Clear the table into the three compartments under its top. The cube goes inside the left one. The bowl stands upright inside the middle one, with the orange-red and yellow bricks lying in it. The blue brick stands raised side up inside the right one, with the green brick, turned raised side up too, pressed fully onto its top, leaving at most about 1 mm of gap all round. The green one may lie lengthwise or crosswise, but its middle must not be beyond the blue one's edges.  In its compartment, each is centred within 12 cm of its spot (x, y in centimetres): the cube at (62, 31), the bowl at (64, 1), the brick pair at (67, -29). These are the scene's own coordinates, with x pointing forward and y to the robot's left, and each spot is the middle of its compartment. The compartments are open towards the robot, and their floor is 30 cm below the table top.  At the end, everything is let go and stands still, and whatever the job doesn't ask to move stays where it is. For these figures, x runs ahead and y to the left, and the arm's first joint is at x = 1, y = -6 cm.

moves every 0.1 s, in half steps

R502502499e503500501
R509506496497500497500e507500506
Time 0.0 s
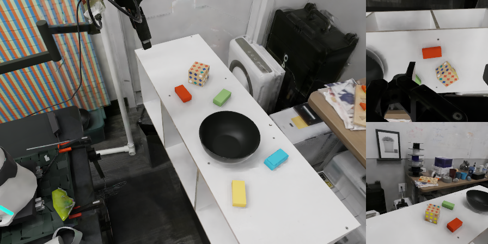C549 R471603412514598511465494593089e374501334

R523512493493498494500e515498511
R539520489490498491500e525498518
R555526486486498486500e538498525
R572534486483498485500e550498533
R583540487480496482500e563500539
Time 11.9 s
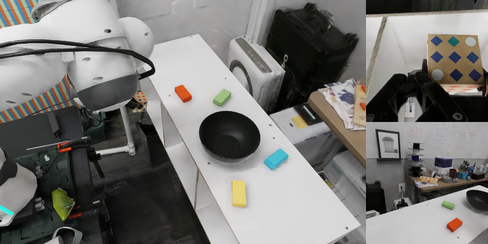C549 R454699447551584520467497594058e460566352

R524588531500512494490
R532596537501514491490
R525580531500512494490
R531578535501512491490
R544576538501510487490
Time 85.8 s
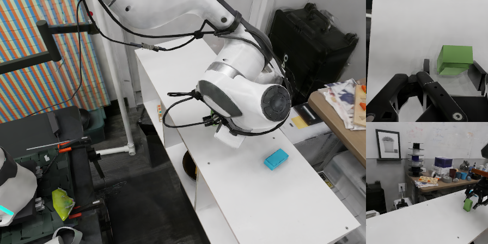C549 R523659393480579558594500533056e440536367

R502496499
R500494500
R498494501
R498496501
R498496501
R498496501
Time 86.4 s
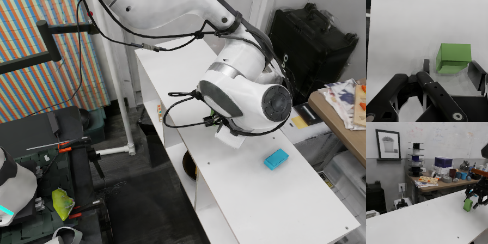C549 R524659393480579557594500533056e440536367

R498496501
R498496501
R498496501
R498496501501502502460
R498496501501502502460
R496498502500500500460
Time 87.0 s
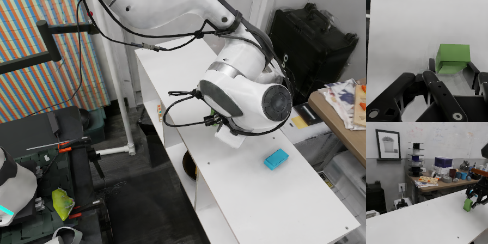C549 R524659393480579558595500532038e440536367

R496498502502500499460
R496500500500500500466
R496500500500500500468
R496500500500500500468
R496500500500500500468
hold
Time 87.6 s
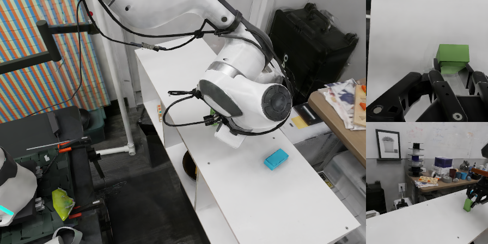C549 R523658393480579558595500532031e440536367

hold
hold
hold
R513474488490496496490
R524448479477494492490
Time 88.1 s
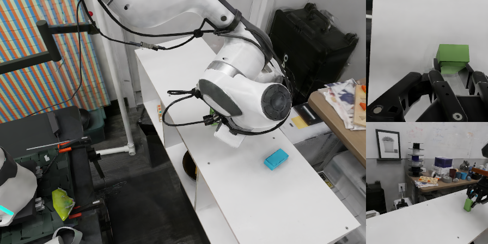C549 R523657392480580557595500533031e439535367

R537436468464492487490
R548430465455492484490e454484547
R552448464451490481490e459498558
R554468463446490479490
R557492459445490477490
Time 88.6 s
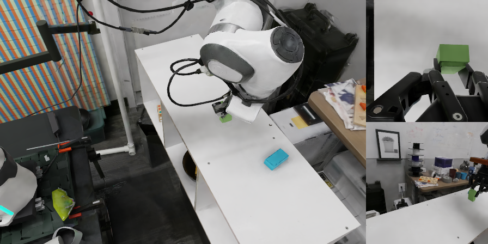C549 R530646386487593534593499538031e432531372

R560504456443490478490
R565512452443490478490
R568514449443488478490
R570514450443488476490
R570512450442488474490
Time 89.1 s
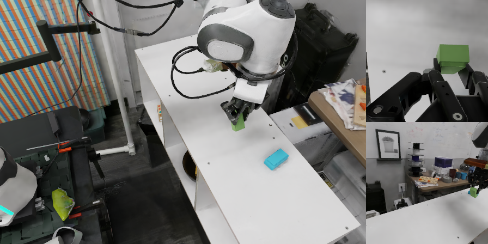C549 R538646378498600505590499544031e428534380

R571508452441488472490
R572506453441488472490
R572504455443488471490
R572500455442488470490
R574498454442488470490
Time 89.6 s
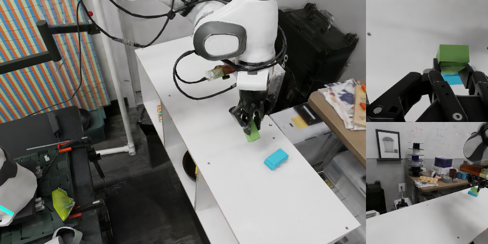C549 R546647370514596476587499549031e425543390

R574496454441488468490e489592563
R575496456443486467490e490598560
R574498459443486467490
R570500460446486468490
R564500465450488468490
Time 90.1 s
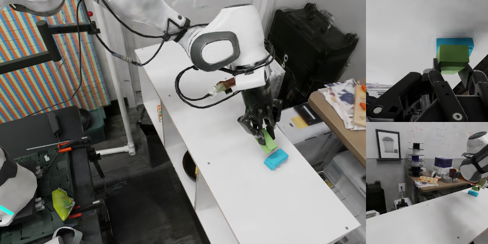C549 R555648362531582452584500554031e423555398

R558498474456488472490
R551500481462490477490
R543498489468490481490
R541498494473492483490
R539498499477492486490
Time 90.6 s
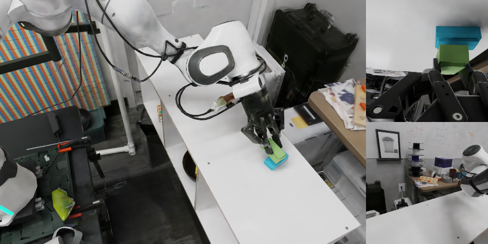C549 R560651357540570441582500557031e422567403

R537496500479492487490e502556510
R536498503479492487490
R534496503482492488490
R529494508485494491490
R527490508488494492490
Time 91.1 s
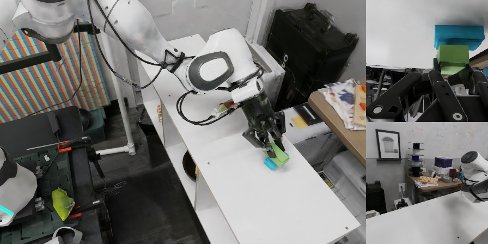C549 R562653355544565438582500557031e422572404

R526488511489494494490
R524486512490494496490
R522486512490494496490
R517490510491494495490
R511496506494496496490
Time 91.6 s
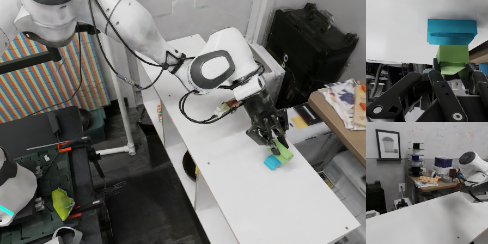C549 R564651356546562437580500559031e422575404

R505500502
hold
hold
hold
hold
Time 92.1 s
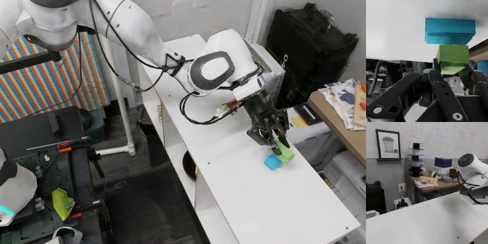C549 R565651357548560436580500560031e422577404

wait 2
R496502502
R496502502
R496506502
R494510502503502503490
R494514502
R493516503
R494518502
R494518502
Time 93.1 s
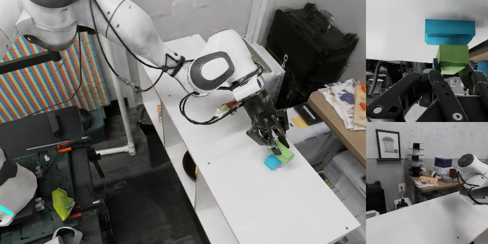C549 R565652357548560436580500560031e422577404

R496516502
R496512502
R497510499
R497510499
R497510499
R497510499
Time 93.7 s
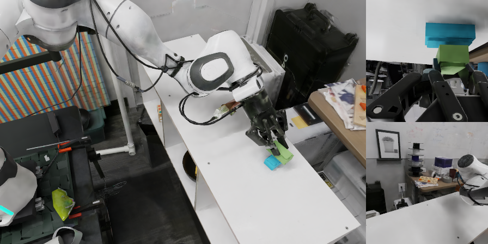C549 R564653357547561436580500560031e422577405

R499508498
R500504500
hold
hold
hold
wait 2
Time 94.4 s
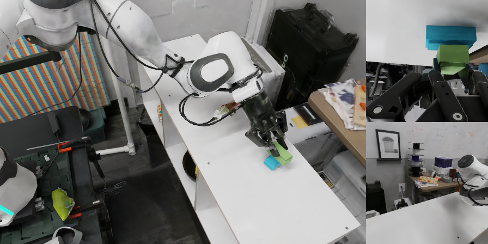C549 R564654357547561436580500559031e422577404

hold
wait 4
R499502498
R499506498
R500506500
R500506500
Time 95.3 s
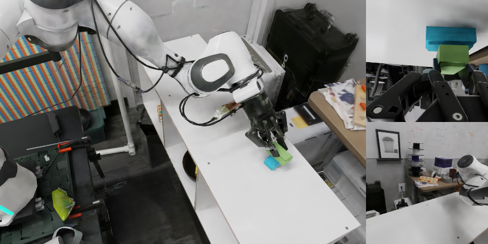C549 R564654357546562436581500559031e423577404

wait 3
R502504499
R502506499
R502504499
hold
hold
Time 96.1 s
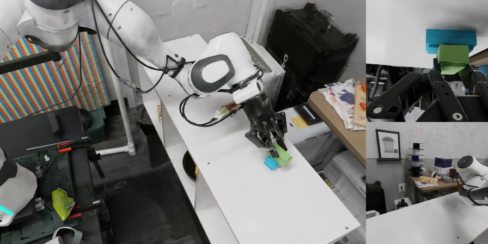C549 R564655357546562437581501559031e423577404

hold
R502504499
R502508499
R502508499
R502506499
R504502498
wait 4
R502506499
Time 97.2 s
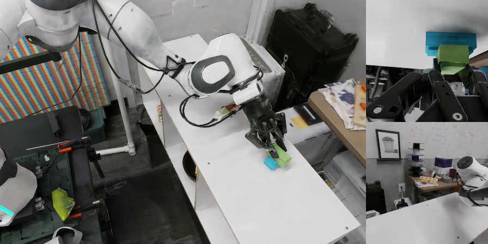C549 R564656357546562437581501559031e423578404

R502512499
R502516499
R502520499
R502524499
R502526499
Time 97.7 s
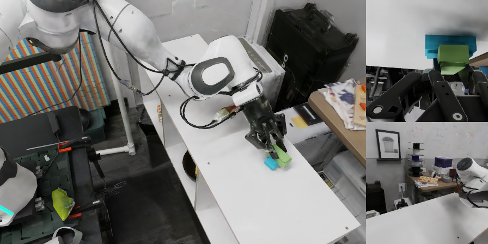C549 R565657357547562436580501559031e423579404

R499524498e508500494
R497524499e508498494
R497524499
R497524499
R496524500
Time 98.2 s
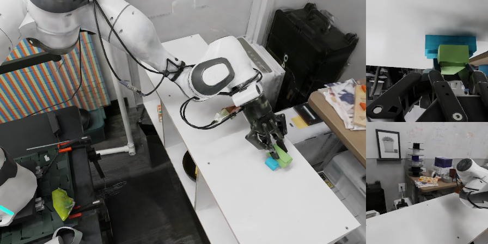C549 R565657357547561436580500559031e423578404

R496524500
R496524500
R496524500
R496524500
R496524500
R496524500
R496524500
R496524500
R488488496
R480454493
R455434484509490511490
R429416475516480519490
R403428468524470531490
R382452470529466540490e476260430
R370482478534462547490e484254397
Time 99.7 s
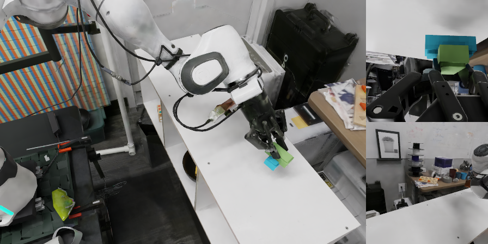C549 R559646350549568445573502568031e422559400

R365498488538458549490
R368502494538456549490
R370498495539454547490
R371498497537452543490
R372498498538450541490
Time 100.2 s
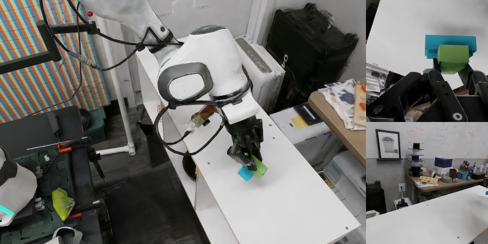C549 R541646342537587467556507582031e422529380

R370500499537450539490
R370500499537450537490
R395498508528460527490
R395500508528460527490
R389506509529458529490
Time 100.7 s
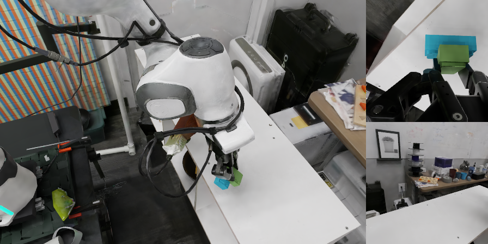C549 R526647337525596490537500593031e421514355

R404508513525466524490
R400512504527464524490
R397516501527460524490e469476456
R410516507524466521490e475484476
R413530503520462518490
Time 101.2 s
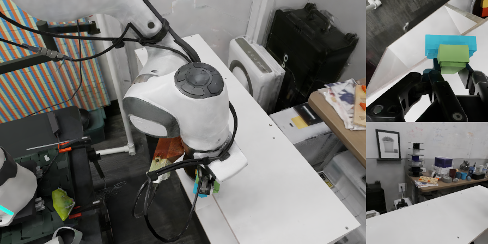C549 R514650332512599507521491597031e418510346

R414546505519456516490
R422546510516460513490
R435566505512458508490e525518524
R450582503507456501490e543532541
R458586504502456499490
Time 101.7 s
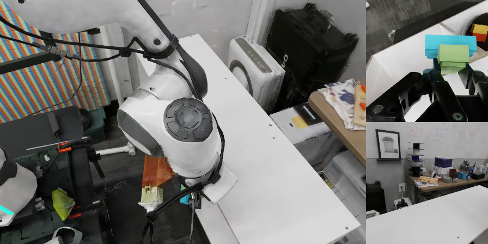C549 R505658331507598518500482598031e421512346

R468600502498456496490
R480606504496456491490
R490604502497458488490e568564550
R495606498497458486490e572572550
R500608496498458484490
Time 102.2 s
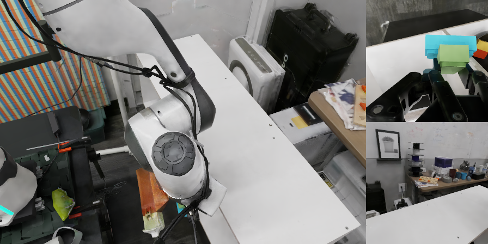C549 R503674331511597520477482596031e432521353

R500604500498458486490
R502606499500458485490
R502608495500458485490e566594544
R503602492502462484490e559594543
R510604494505464481490
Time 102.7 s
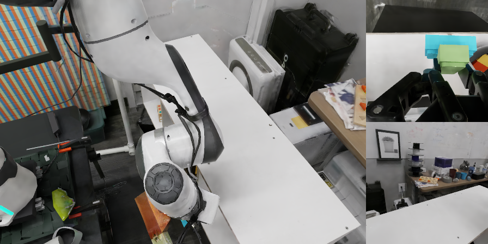C549 R504692331517595524456485589031e443535360

R518604497506464478490
R523602499507466475490e549612536
R534598499508474473490e545618536
R545594499511480468490
R547584504511484468490
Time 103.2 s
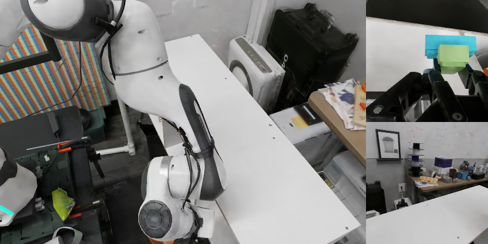C549 R510708332530589534442488581031e452554364

R557578511512490465490e527616528
R564572508513498464490e521618526
R556558505511500469490
R558556509511500468490
R561554516510500466490e504604520
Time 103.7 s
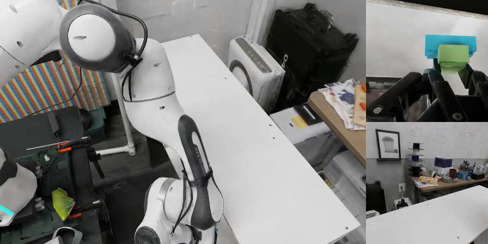C549 R522719334549577541443494582031e456572366

R556546516511502468490e498600522
R544548512508500473490
R535544512506498478490
R529536514503496481490e484584528
R527528513502496484490e482574529
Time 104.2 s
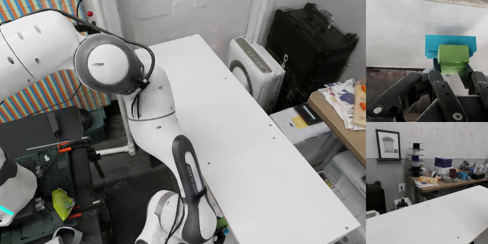C549 R531727335563565543446497584031e457586367

R519524514501496487490
R512520514501494491490
R508518514500494496490
R505516511498494496490
R504514509e488528513
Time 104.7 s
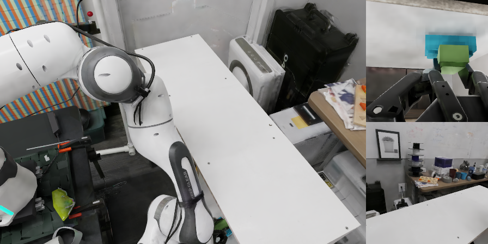C549 R533731335566561543446499584031e455594368

R501514508e490526513
R499508507
R495508509
R492508507
R490508508
R490508508
R490508508
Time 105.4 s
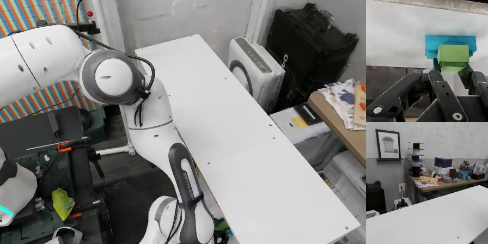C549 R534732335567560543446500584031e455596368

R490508508
R490508508
R490508506
R490508506
R490508506
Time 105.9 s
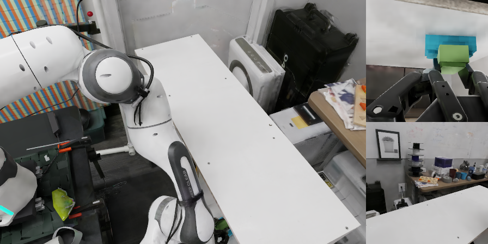C549 R534732336567560544444501583031e454597370

R492508506
R491508504
R491508504503500503528
R491508504503500503528
R491508504502500504528
R495502504503500501521
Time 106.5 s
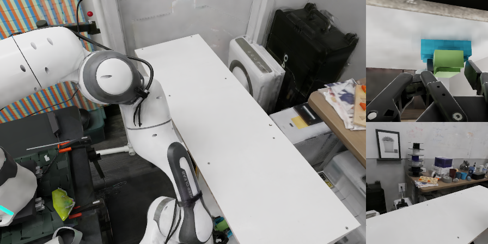C549 R533733337566561545444500583052e454598370

R500498500501502502512
R502496495
R503494492
R503494492
R503496492
R503496492
R504496494
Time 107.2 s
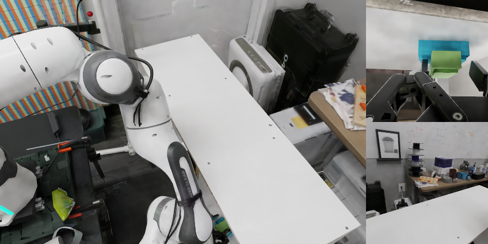C549 R533733337566561545444499583060e454598370

R502496495
R503496497
R482478488
R463460478
R433438469494502502500
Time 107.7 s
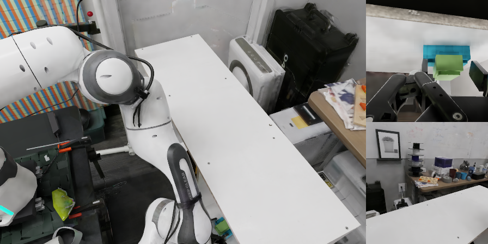C549 R530733333565563543445499584060e454596370

R411416463493500505500
R420418474493500503500
R439428493494498500500e476448553
R458442508495496498500e475464549
R469456515495494498500
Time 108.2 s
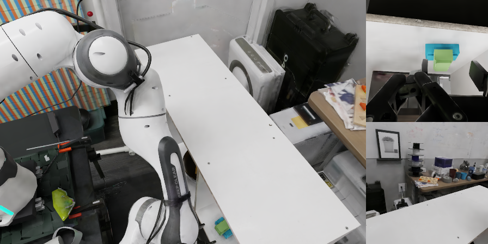C549 R519725326562568538448500585060e453588373

R476464514497494497500
R480466508
R483466505498496496500
R487466505
R492468507
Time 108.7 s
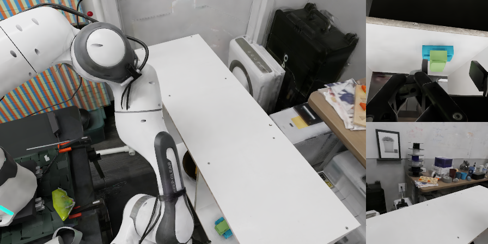C549 R515724325561570537448501585060e452587376

R498470512500496496500
R500472515500496496500
R502474514502496495500
R502476514500496496500
R500478511500496496500
